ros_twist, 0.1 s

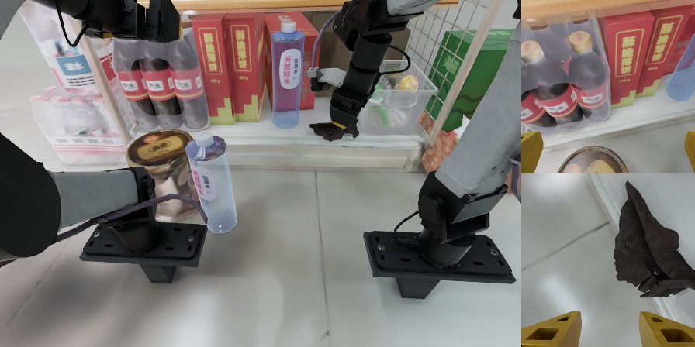R 297 -135 87, 21 10 -97, 87 -48 14, 37. L 235 246 295, 85 -18 -50, -21 -98 0, 93. Camera -264 5 410, 74 8 -67, 8 -100 -4

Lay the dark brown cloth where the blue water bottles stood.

right_twist: {linear: {x: 0.041, y: -0.002, z: -0.036}, angular: {x: -0.21, y: -0.01, z: 0.64}}
right_gripper: {position: 0.056}
left_twist: {linear: {x: 0.000, y: 0.000, z: 0.000}, angular: {x: 0.00, y: 0.00, z: 0.00}}
left_gripper: {position: 0.094}
